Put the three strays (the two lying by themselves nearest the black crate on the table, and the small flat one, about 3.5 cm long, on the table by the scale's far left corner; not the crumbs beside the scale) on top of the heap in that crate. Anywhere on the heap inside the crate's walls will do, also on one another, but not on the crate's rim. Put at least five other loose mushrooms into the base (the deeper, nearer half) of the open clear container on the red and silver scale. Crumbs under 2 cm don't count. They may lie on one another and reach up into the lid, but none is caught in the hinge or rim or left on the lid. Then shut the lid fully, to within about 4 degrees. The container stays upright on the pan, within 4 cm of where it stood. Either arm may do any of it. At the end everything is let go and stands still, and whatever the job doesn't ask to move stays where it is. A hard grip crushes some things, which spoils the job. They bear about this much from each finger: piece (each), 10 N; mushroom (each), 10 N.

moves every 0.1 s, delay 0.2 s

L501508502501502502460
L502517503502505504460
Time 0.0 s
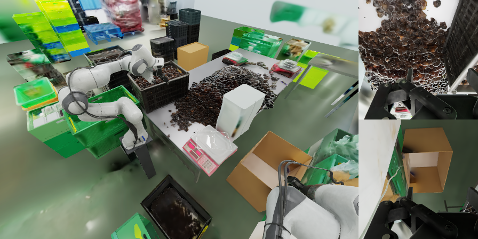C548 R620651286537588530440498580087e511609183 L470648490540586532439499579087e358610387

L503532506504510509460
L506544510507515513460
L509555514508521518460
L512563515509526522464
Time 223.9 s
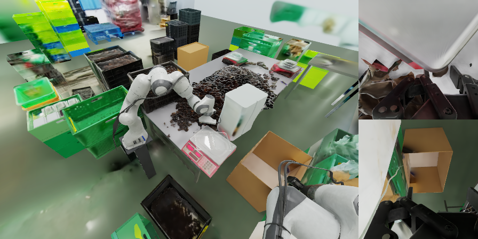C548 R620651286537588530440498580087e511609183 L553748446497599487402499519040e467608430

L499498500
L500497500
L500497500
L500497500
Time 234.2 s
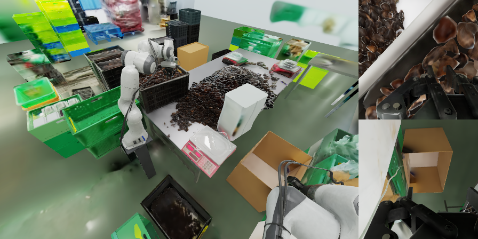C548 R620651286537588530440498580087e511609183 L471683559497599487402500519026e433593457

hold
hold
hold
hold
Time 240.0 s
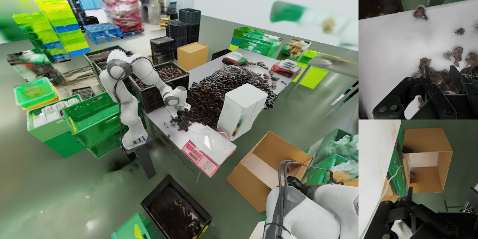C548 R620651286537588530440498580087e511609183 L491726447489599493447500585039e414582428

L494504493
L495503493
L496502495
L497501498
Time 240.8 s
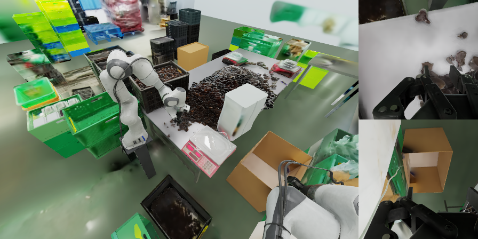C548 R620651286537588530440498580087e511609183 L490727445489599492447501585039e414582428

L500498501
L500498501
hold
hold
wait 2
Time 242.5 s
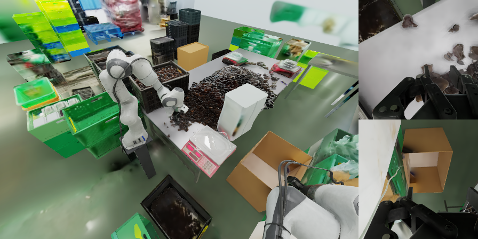C548 R620651286537588530440498580087e511609183 L488729447492599492477506597039e413582428

L496509510502539495500
L496509510502539495500
L496510509502539495500
L496510509502538496500
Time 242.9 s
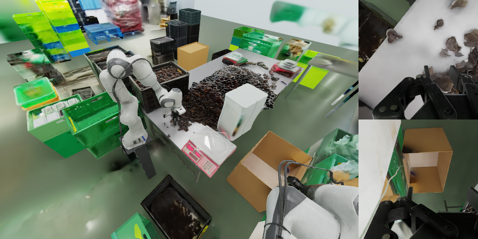C548 R620651286537588530440498580087e511609183 L487731449496600494515507599039e413582429

L496511510503537496500
L496511510503533497500
L496512509503530498500
L497511508503524499500
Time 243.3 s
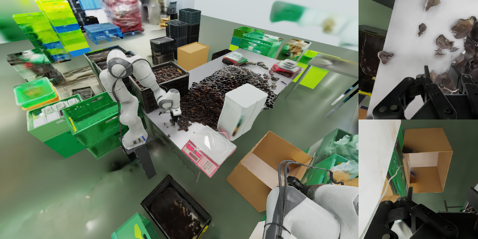C548 R620651286537588530440498580087e511609183 L486733451499600496550504586039e413582430

L498512507503520499500
L499517508503513500500
L498522508502509501500
L499527508502505502500
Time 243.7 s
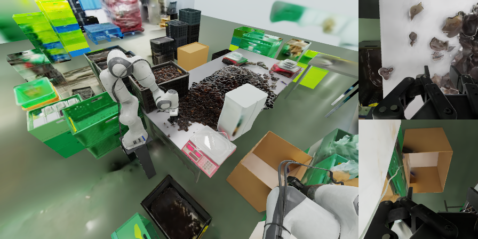C548 R620651286537588530440498580087e511609183 L485735452501600497568501573039e413582431

L500531506502503502500
L501530505
L501529505
L502525505
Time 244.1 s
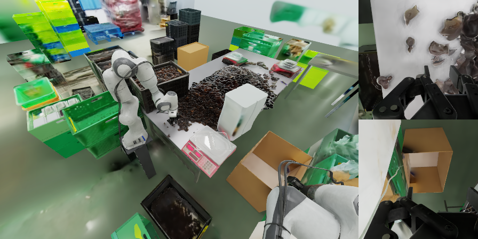C548 R620651286537588530440498580087e511609183 L484740453502600498573500568039e420583431

L503520505
L505515504
L507511504
L507509503
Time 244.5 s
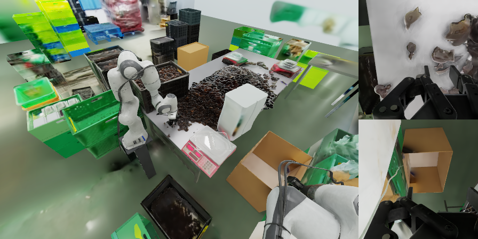C548 R620651286537588530440498580087e511609183 L483745453501600498573500568039e427584431

L507507503
L507507503
L506507503
L505507503
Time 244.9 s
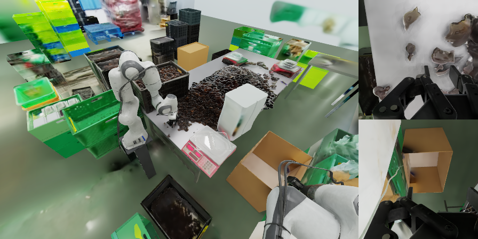C548 R620651286537588530440498580087e511609183 L483746454501600498573500568039e429585431

L503506503
L501504503
L500501502
hold
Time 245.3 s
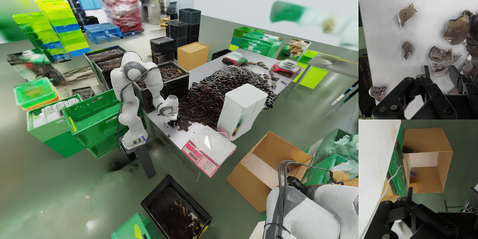C548 R620651286537588530440498580087e511609183 L484748454500600499574500567039e432586431

L499497500
L499497499
L500497499
L500497499
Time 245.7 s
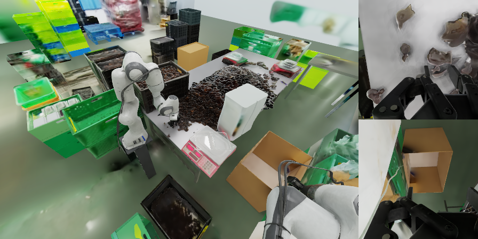C548 R620651286537588530440498580087e511609183 L484748455500600500574500568039e434586431

L500497499
L500497499
L500497499
L499498499
L498498498
L498499498
L497500498
L497500498
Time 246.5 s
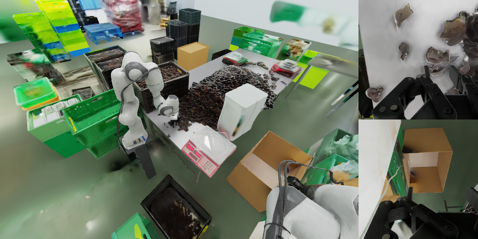C548 R620651286537588530440498580087e511609183 L485747455501600500574500568039e433586431

L497500498
L498500499
hold
hold
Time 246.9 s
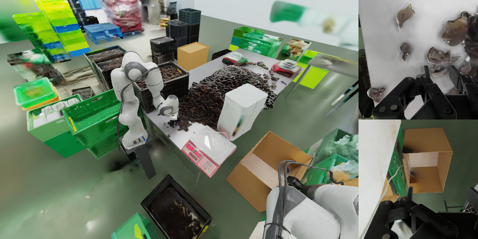C548 R620651286537588530440498580087e511609183 L484747454500600499574500568039e433586431

hold
L500500500500499500485
L500500500500499500485
L500500500500499500488
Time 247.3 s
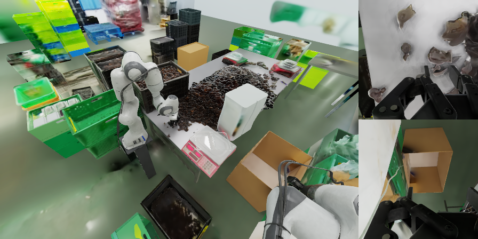C548 R620651286537588530440498580087e511609183 L484747454500600499574500567037e432586431

hold
hold
hold
hold
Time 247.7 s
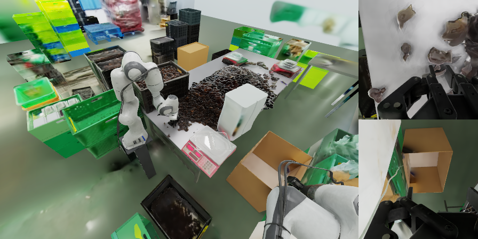C548 R620651286537588530440498580087e511609183 L484747454500600499574500567023e432586431

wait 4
L500499500
L500497500
L500492500
L500488500
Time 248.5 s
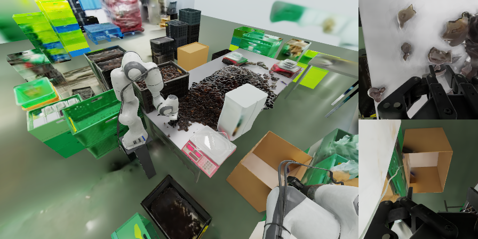C548 R620651286537588530440498580087e511609183 L484747454500600500573500568023e432586431

L499479501
L498471500
L498460500
L497452500
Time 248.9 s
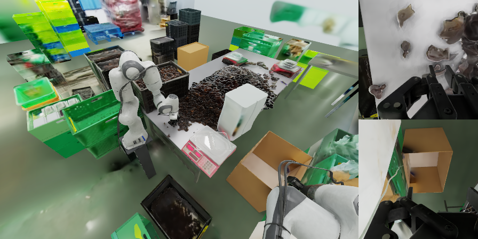C548 R620651286537588530440498580087e511609183 L485744454500600500574500568023e427584431

L497461500
L497474499
L496488498
L495498498
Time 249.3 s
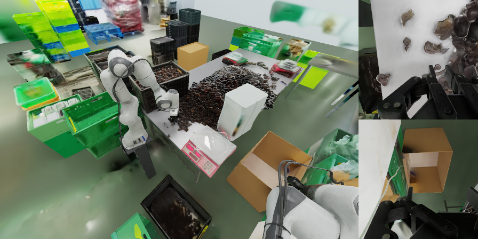C548 R620651286537588530440498580087e511609183 L485733455501600500573500568023e413582431

L496501499
L498502500
hold
hold
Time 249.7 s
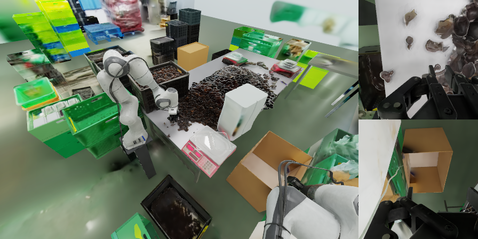C548 R620651286537588530440498580087e511609183 L485731454501600499573499568023e408582431

hold
hold
L501500502
L501500502
L502500502
L502500502
L502500502
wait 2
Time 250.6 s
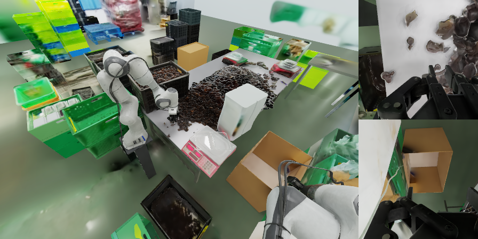C548 R620651286537588530440498580087e511609183 L484731454501600499573500568023e408582431

hold
hold
hold
hold
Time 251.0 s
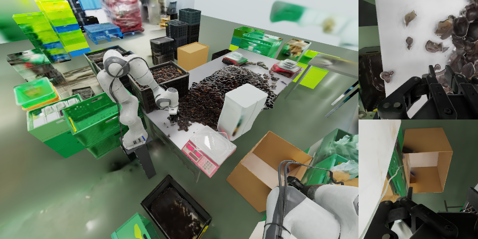C548 R620651286537588530440498580087e511609183 L484731454501600499573500568023e408582431

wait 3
L505496494499499500500
L510493488499498500500
L520486478499495500500
L528480467499492500500
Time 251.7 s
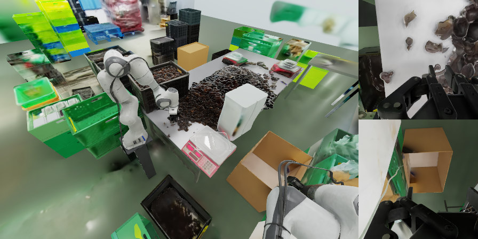C548 R620651286537588530440498580087e511609183 L485731455500600500573500568023e409582431

L539472455499488499500
L545466447499485499500
L550461441499482499500
L552458438499479499500
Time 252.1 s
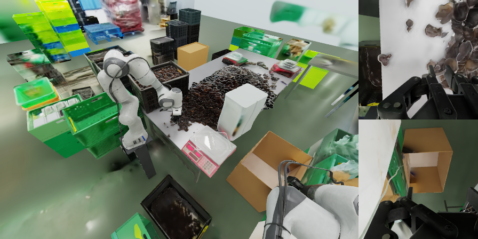C548 R620651286537588530440498580087e511609183 L493727447500600500567500574023e409582429

L553458438498477499500
L553459438498476500500
L555466438498475500500
L557472437498475501500
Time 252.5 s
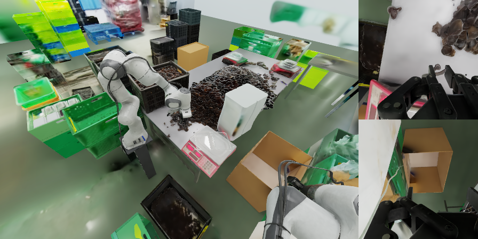C548 R620651286537588530440498580087e511609183 L508714430501600501551498586023e411582426

L560481435498475501500
L561488434497476502500
L560495436497478502500
L557499440497481502500
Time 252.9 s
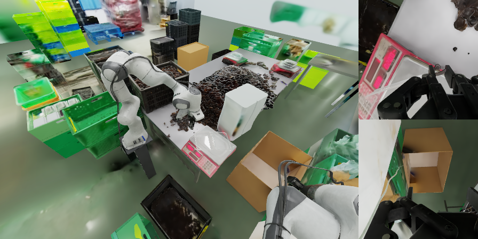C548 R620651286537588530440498580087e511609183 L524704413503600502528498596023e418582423

L552501446498484502500
L547501452498486502500
L540500460499489502500
L534499467499492501500
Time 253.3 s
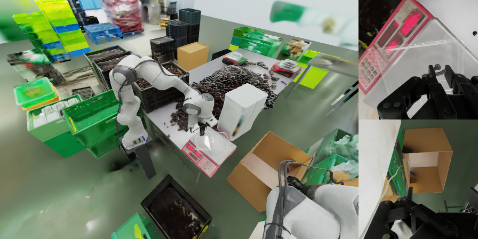C548 R620651286537588530440498580087e511609183 L537703398502600501511499599023e431585420

L526499475500495500500
L520498481500497500500
L513497487
L508497491
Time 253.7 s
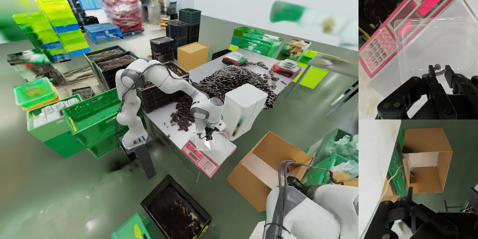C548 R620651286537588530440498580087e511609183 L548704388501600500501500600023e441589417

L504496493
L502496494
L502496494
L501497494
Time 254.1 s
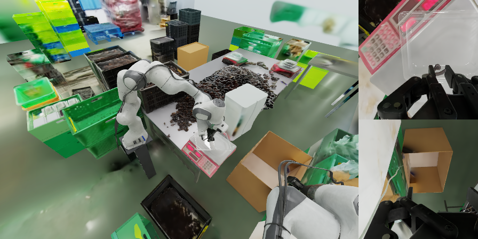C548 R620651286537588530440498580087e511609183 L550704387501600500499500600023e444590416

L501497495
L501499496
L500499498
L500500500
